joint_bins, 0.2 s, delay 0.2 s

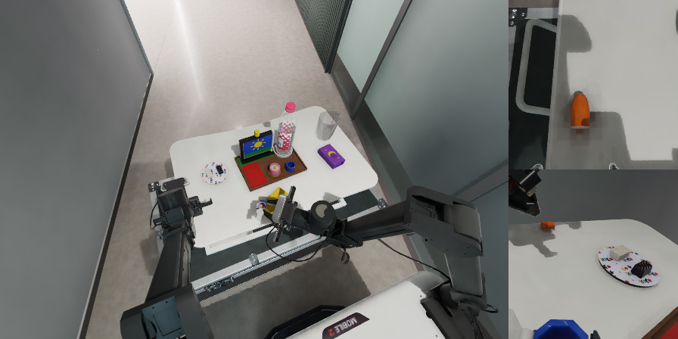R joints 42 127 56 66 -3 -19, 408 80 77, 70 71 -11, 70 -65 29, 22. L joints 0 112 70 -1 0 1, 516 305 45, 70 0 -71, 0 -100 0, 31. Camera 142 209 709, 52 -20 -83, -37 -93 0

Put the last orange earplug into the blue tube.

128 128 128 128 128 128 0 128 129 128 128 128 128 93
